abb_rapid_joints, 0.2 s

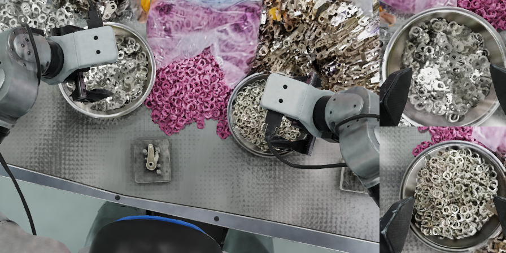R joints -38 -61 35 -15 22 42 58, 261 -123 51, 9 52 -85, 98 -20 -2, 75. L joints -39 57 -25 -8 -6 46 -73, 297 143 52, 16 -50 -85, -95 -31 0, 74. Camera 90 -15 954, 15 2 -99, 13 -99 0
T_ROB_R: MoveAbsJ [-37.8,-60.5,34.9,-15.4,22.0,42.2,58.4], vmax, fine, tool0;
T_ROB_R: g_MoveTo 75.5;
T_ROB_L: MoveAbsJ [-39.2,57.2,-24.8,-7.6,-6.1,46.2,-72.5], vmax, fine, tool0;
T_ROB_L: g_MoveTo 74.0;

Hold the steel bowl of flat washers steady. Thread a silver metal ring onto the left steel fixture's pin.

T_ROB_R: MoveAbsJ [-40.2,-55.9,34.1,-16.5,23.5,52.5,53.1], vmax, fine, tool0;
T_ROB_R: g_MoveTo 43.7;
T_ROB_L: MoveAbsJ [-35.1,59.2,-22.7,-10.0,-6.8,44.1,-72.5], vmax, fine, tool0;
T_ROB_L: g_MoveTo 43.8;
